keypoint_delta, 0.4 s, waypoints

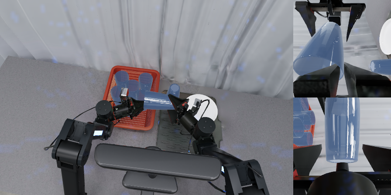R 109 758 412, -62 1 78, 1 -100 1, 82. L 22 791 423, 95 -4 32, 4 100 0, 6. Camera 1048, 2 87 50, 100 -2 0

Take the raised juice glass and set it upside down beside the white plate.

R500500500500445501500553500 L500499499500494501500507501
